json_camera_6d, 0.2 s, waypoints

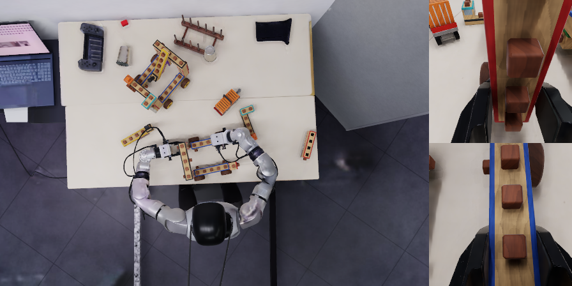R -7 -8 1446, -69 18 70, -22 -97 3, 31. L -139 18 1427, 94 -21 28, 22 97 -3, 31. Camera 1505, 0 -5 -100
{"right": {"position": [-0.007, -0.008, 1.446], "rotation": [-0.685, 0.134, -0.716, -0.221, -0.975, 0.030], "gripper": 0.031}, "left": {"position": [-0.139, 0.018, 1.427], "rotation": [0.264, -0.086, -0.961, 0.223, 0.974, -0.026], "gripper": 0.031}}

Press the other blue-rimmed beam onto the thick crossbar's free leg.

{"right": {"position": [-0.005, -0.009, 1.446], "rotation": [-0.690, 0.131, -0.712, -0.217, -0.976, 0.031], "gripper": 0.000}, "left": {"position": [-0.139, 0.018, 1.427], "rotation": [0.264, -0.086, -0.961, 0.224, 0.974, -0.026], "gripper": 0.000}}
